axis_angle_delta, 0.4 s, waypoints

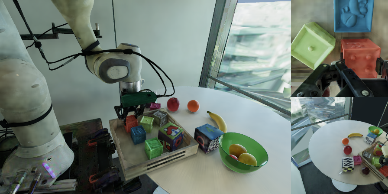R 324 68 55, -3 -2 -100, -100 -4 3, 49. Camera 188 -454 480, 33 82 -48, 93 -36 2

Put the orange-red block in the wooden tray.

position: 0.3 0.4 -0.8; rotation: 0.27 -0.85 -0.46 1.7; gripper: 0.9
